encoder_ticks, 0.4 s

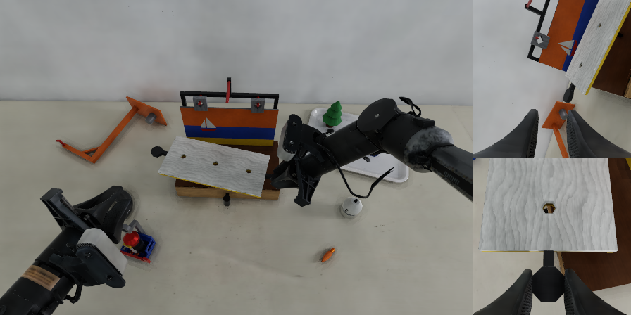R joints 10 116 -83 45 58 -91, 403 -94 127, 7 60 -80, 98 -20 -6, 24. L joints -33 71 -11 -20 -46 81, 299 176 211, 93 -30 -21, -29 -29 -91, 23. Camera 91 -20 628, 58 2 -81, 4 -100 0
2166,3366,1106,2562,2704,1012,24,1668,2861,1923,1817,1520,2965,23

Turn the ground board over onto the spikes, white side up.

2118,3535,861,2510,2821,919,0,1711,2813,1916,1748,1583,2886,24
